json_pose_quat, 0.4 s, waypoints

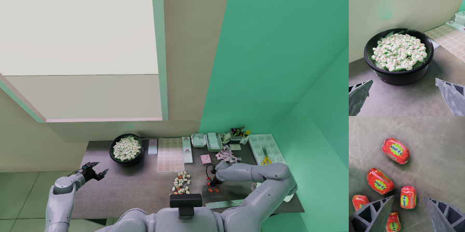R 293 -268 16, 0 0 -100, 53 -85 0, 39. L 360 493 202, 70 -41 -58, -52 -86 -2, 83. Camera -56 46 1220, 63 -2 -77, -2 -100 1
{"right": {"position": [0.293, -0.268, 0.016], "rotation": [0.000, -0.961, -0.276, 0.001], "gripper": 0.039}, "left": {"position": [0.360, 0.493, 0.202], "rotation": [0.116, 0.855, -0.241, 0.445], "gripper": 0.083}}

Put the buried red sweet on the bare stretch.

{"right": {"position": [0.292, -0.254, 0.043], "rotation": [-0.002, -0.960, -0.279, -0.001], "gripper": 0.050}}
